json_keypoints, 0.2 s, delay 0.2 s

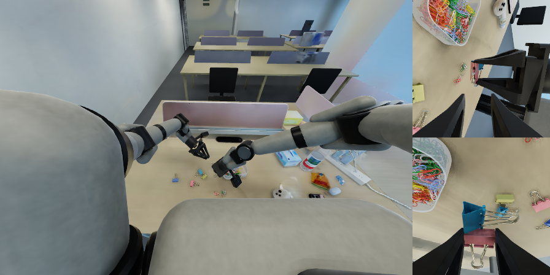R 403 -1 109, 30 27 -92, -65 76 0, 32. L 454 57 150, -48 -72 -50, -36 -36 86, 27. Base. Camera 63 60 689, 71 0 -71, 0 -100 0
{"right": {"points": [367.3, -32.9, 219.0, 420.2, -20.6, 109.0, 386.4, 18.4, 109.2]}, "left": {"points": [512.0, 143.3, 210.3, 445.9, 48.3, 170.7, 462.9, 65.3, 129.9]}, "base": [0.0, 0.0, 0.000]}

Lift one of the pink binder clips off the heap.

{"right": {"points": [368.3, -36.1, 225.5, 421.0, -18.5, 116.5, 388.0, 15.5, 116.3]}, "left": {"points": [512.9, 138.8, 210.1, 447.2, 43.9, 169.9, 464.0, 60.8, 129.6]}, "base": [0.0, 0.0, -0.001]}
